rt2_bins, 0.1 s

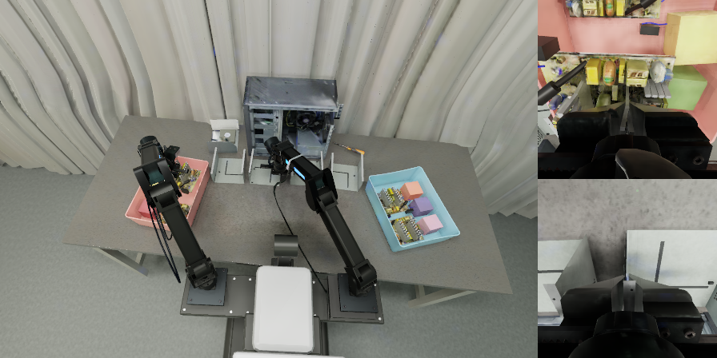R 497 16 52, 21 -1 -98, 6 100 0, 2. L 425 460 132, 24 -7 -97, 19 98 -2, 3. Camera -188 37 1146, 51 2 -86, 4 -100 0

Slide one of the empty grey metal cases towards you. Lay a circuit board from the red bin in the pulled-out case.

0 128 128 128 128 128 128 255 128 128 128 128 128 128 255
